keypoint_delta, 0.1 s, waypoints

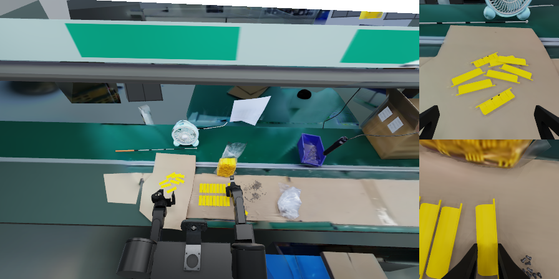R 169 1254 644, -8 80 59, 99 -1 14, 20. L -275 1172 572, 1 36 93, 100 -1 -1, 99. Camera 1264, 1 75 67, 100 -1 0

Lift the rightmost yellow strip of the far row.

R500500500520500503480500497
